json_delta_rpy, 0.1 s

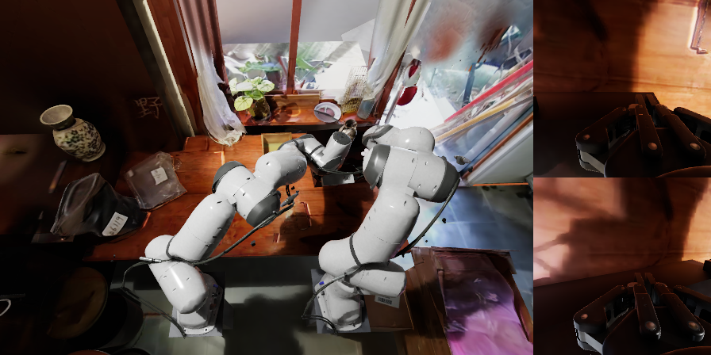R 483 -434 70, 0 41 -91, -8 91 40, 11. L 469 -272 68, 4 3 -100, -10 100 3, 10. Camera -198 0 1203, 52 0 -85, -2 -100 -1

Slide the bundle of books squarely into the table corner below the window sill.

{"right": {"position": {"x": 15.3, "y": 2.5, "z": 7.6}, "rotation": {"roll": 0.0, "pitch": -1.3, "yaw": -1.1}}, "left": {"position": {"x": 19.4, "y": 3.9, "z": 9.2}, "rotation": {"roll": -0.1, "pitch": -1.7, "yaw": -0.6}}}
